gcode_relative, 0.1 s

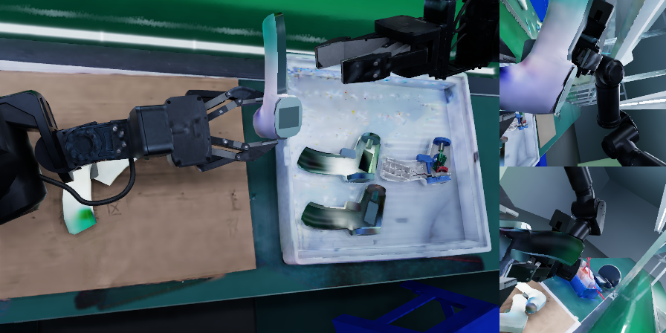R 367 -87 248, -25 95 -16, 61 3 -79, 58. L 313 -17 181, 14 -99 10, -97 -15 -19, 47. Camera 154 201 697, 18 -35 -92, -7 -94 34

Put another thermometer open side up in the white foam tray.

T1 G91 G1 X0.8 Y2.1 Z1.2 A0.2 B0.9 C-1.1 S58.6
T2 G91 G1 X0.0 Y0.0 Z0.0 A0.0 B0.0 C0.0 S3.5
